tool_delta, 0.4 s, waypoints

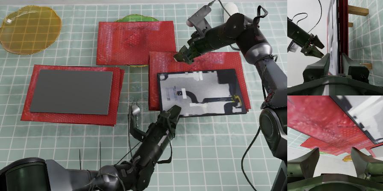R 113 660 487, -51 80 31, -63 -11 -77, 70. L 76 674 282, 52 22 83, -1 97 -26, 23. Camera 813, -2 89 45, 100 2 0

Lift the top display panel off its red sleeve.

R509497513500500500501 L504479494505501500477
